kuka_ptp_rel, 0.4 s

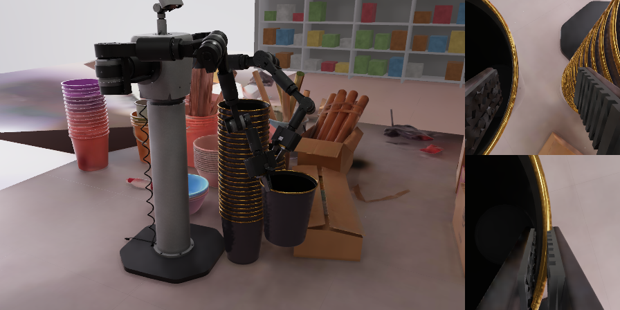R joints 2 98 106 81 67 -29 -40, 567 -212 564, 38 -16 -91, -40 -92 0, 7. L joints -6 100 72 -41 -14 -72 -56, 532 5 611, -38 -43 -82, -75 67 0, 47. Camera 953 -1671 1252, -33 88 -34, 94 35 0

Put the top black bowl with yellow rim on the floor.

R: PTP_REL {A1 2.67, A2 -5.38, A3 0.14, A4 7.33, A5 18.28, A6 -8.37, A7 21.87}
R: GRIP(0.0)
L: GRIP(48.1)
